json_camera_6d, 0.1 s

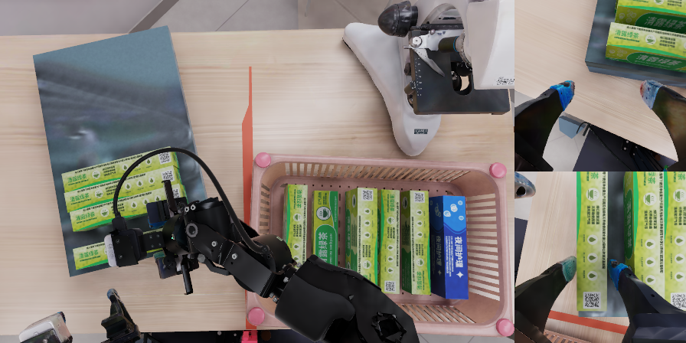R -164 113 595, -54 24 81, -24 -96 13, 40. L -268 210 567, -29 -55 78, 91 -40 6, 80. Camera 714, 0 -13 -99
{"right": {"position": [-0.164, 0.113, 0.595], "rotation": [-0.807, 0.120, -0.579, -0.235, -0.963, 0.129], "gripper": 0.040}, "left": {"position": [-0.268, 0.210, 0.567], "rotation": [-0.277, -0.732, -0.623, 0.915, -0.399, 0.062], "gripper": 0.080}}

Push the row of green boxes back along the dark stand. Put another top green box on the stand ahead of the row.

{"right": {"position": [-0.162, 0.115, 0.598], "rotation": [-0.812, 0.123, -0.570, -0.234, -0.964, 0.125], "gripper": 0.041}, "left": {"position": [-0.268, 0.210, 0.567], "rotation": [-0.276, -0.732, -0.623, 0.915, -0.399, 0.063], "gripper": 0.080}}
